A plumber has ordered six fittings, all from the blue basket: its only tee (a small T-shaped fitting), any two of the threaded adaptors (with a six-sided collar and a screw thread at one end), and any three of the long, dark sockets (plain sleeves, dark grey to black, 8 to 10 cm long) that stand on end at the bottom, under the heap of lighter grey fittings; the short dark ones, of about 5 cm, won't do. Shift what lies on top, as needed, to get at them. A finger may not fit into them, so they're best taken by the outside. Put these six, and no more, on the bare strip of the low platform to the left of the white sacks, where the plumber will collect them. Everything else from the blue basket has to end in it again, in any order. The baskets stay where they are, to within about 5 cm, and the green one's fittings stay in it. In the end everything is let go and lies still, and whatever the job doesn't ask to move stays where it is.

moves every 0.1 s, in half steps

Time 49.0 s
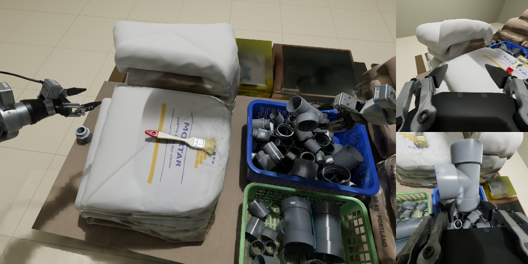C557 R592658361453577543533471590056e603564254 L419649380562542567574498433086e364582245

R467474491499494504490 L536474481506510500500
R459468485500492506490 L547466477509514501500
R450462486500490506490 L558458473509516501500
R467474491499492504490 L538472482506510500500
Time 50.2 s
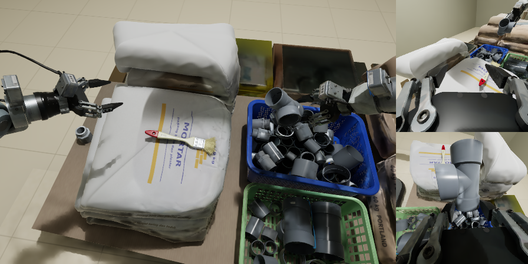C557 R569642355438571534522475594056e601558249 L446630366577534554553512416086e366577241

R469474490501492502490 L539470479507512502500e509484501
R461470486499490504490 L549464476509514501500e511480500
R450460486499490504490 L558458473510516503500
R469474490501494502490 L537476480505510502500
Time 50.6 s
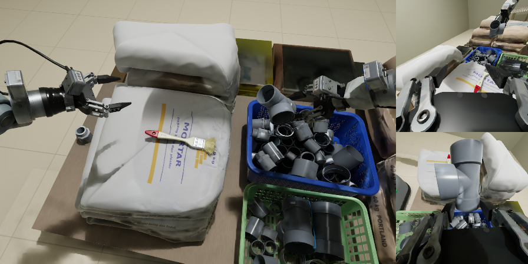C557 R562637353435570530518476595056e600557249 L454624361581532549546517413086e368574241

R467474491501492502490 L539472479508512504500
R461470486499490504490 L549466476510514503500
R453462487501488504490 L558458473510516505500
R469474492501492502490 L539474479506512504500
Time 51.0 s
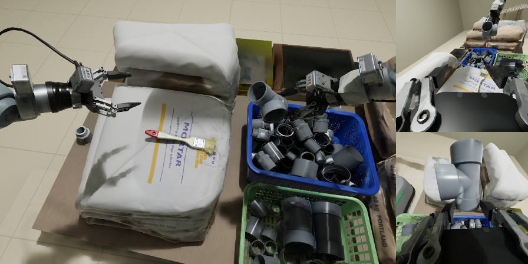C557 R553631351431568525512476596056e598555248 L464617356585531542536524410086e369571241

R467474491501492502490 L539472479506512504500
R462470488501490502490 L547468477508514504500
R453462487501488502490 L556460471510516505500
R469474492500492500490 L537474480508510504500
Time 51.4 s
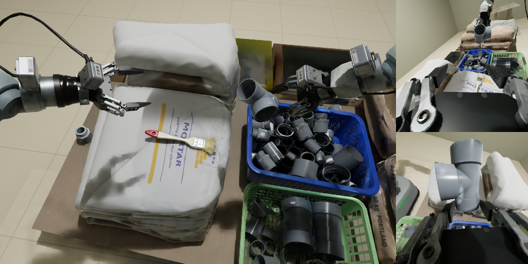C557 R545625349429567520505477597056e596554249 L473610351588532536527529408086e372568242

R471472491502492499490 L539472479508510504500
R462466488501490502490 L549466476508514504500
R453460487501488502490 L557458471508516505500
R472474493503492501490 L536474483506510504500
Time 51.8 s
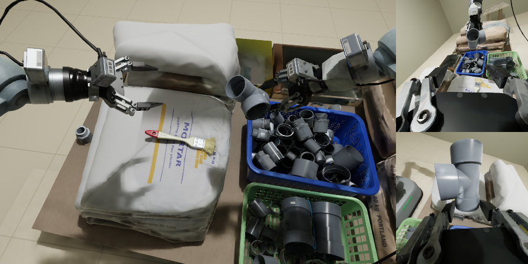C557 R537620346427567515499477597056e593552250 L483604346589533530518535408086e375564244

R472474493503492501490 L536472483508510504500
R462468488501490502490 L546466479508514505500
R455464488501488502490 L553458475510516505500
R471474491500492500490e500504506 L537470485508510504500
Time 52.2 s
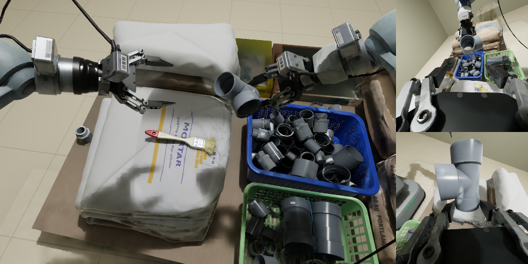C557 R530614344426566510493476597056e591551251 L491598341591535524508540409086e379560245

R477478495500494500490e504506505 L529478487505508502500
R478478493501492502490 L528476488505508502500
R481480494501494502490 L526478489505508502500
R483486495501496502490 L523482492505506502500
